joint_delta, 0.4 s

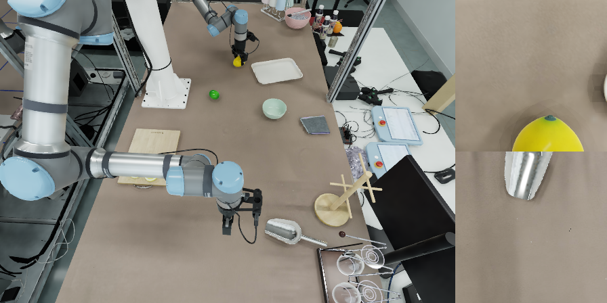R joints 91 -101 100 -89 135 2, 416 -835 199, 1 -1 -100, -5 -100 1, 88. L joints -37 -108 -99 -104 -114 -105, 433 298 28, 0 0 -100, 66 -75 1, 61. Camera 424 -1105 1016, -3 56 -83, 100 5 0

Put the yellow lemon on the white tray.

L478492467550486518460
